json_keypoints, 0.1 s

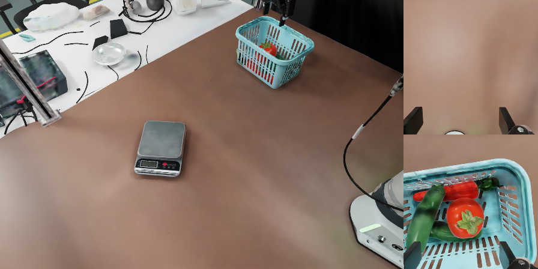R 654 -807 211, -1 0 -100, 98 -22 -1, 88. L 504 548 469, -9 -4 -100, 19 -98 2, 88. Camera 149 -3 739, 44 -39 -81, -67 -75 -1
{"right": {"points": [654.4, -807.5, 331.0, 600.7, -795.3, 211.4, 706.5, -818.8, 210.6]}, "left": {"points": [513.9, 551.9, 588.1, 513.8, 494.3, 469.7, 493.3, 600.7, 467.5]}}

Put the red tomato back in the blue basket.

{"done": true}
